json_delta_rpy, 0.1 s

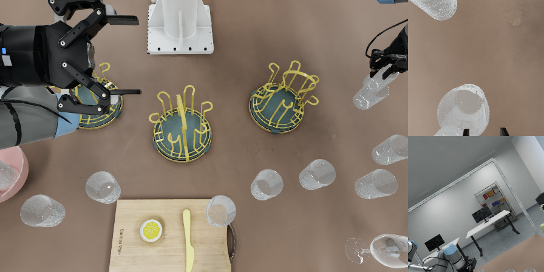R 595 -65 539, 1 100 0, 85 -1 -52, 88. L 341 639 150, 2 6 -100, -27 -96 -6, 37. Camera 834 -16 815, -40 9 -91, 7 100 7

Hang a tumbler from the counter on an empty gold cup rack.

{"left": {"position": {"x": 2.4, "y": -1.0, "z": -5.2}, "grip": 0.42}}
